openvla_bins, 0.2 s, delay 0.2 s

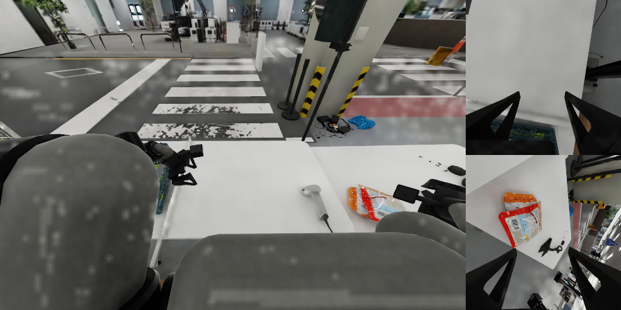R 599 147 472, 36 7 93, 34 -94 -6, 89. L -151 76 569, 48 54 69, 19 70 -68, 79. Base. Camera 640, 0 -71 -71

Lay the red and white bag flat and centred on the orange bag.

128 128 128 128 128 128 255 128 128 128 128 128 128 227 128 128 128
